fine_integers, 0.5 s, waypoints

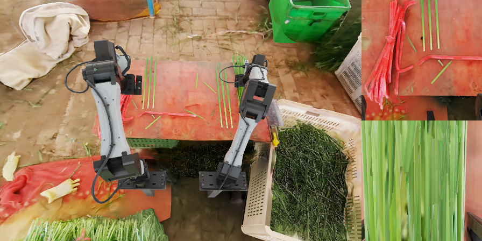R 527 -339 24, 43 -3 -90, -8 -100 -1, 78. L 274 222 314, 49 1 -87, -1 -100 -1, 98. Camera -191 20 921, 47 -1 -88, 1 -100 1
52722,-33938,2397,30495,-1201,6992,7798,27373,22161,31377,-30281,237,-7926,9820

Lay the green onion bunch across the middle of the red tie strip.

52759,-33921,2457,30460,-1231,7104,1880,27377,22160,31384,-30279,239,-7932,9820
